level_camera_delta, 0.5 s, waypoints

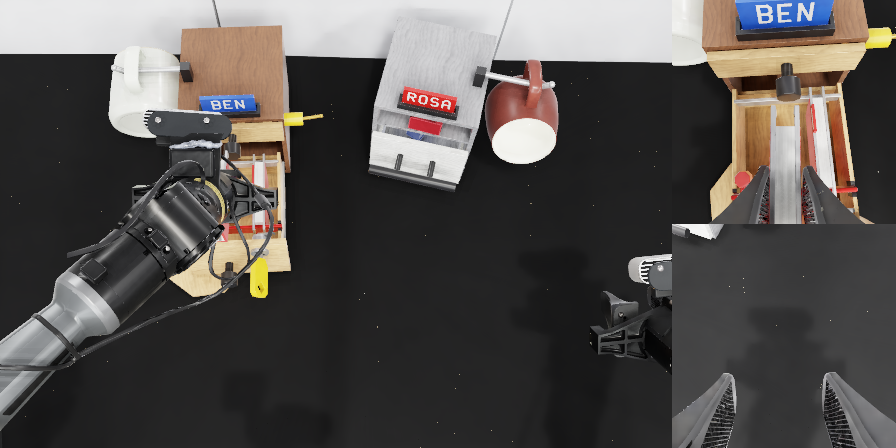R 305 697 219, -8 76 65, 99 0 12, 44. L -131 705 354, 1 82 58, 100 0 -2, 16. Camera 884, 0 92 40, 100 0 0

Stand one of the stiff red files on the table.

R500500500500500500499 L555509407500515500484
